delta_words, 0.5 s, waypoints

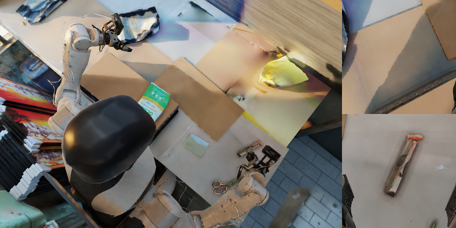R 437 1024 81, 44 63 64, 78 9 -62, 101. L -230 929 668, 74 58 35, 42 1 -91, 120. Camera 1198, 0 96 27, 100 0 0

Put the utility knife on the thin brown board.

R right 16 down 84 away 40 tipnear 22 cw 20 tipleft 19 close 1
